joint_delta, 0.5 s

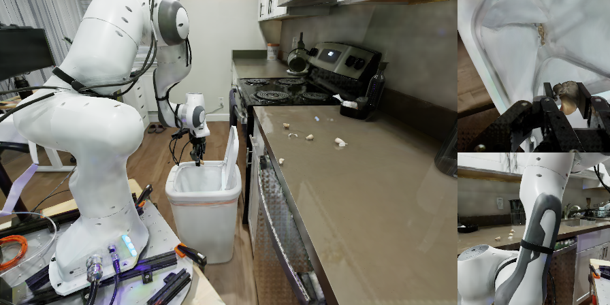R joints 34 42 3 -117 -6 158 99, 453 340 -236, -2 -2 -100, 84 55 -3, 30. Camera -27 -492 350, 55 68 -49, 78 -63 0

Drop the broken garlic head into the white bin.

R518566492545505535529470
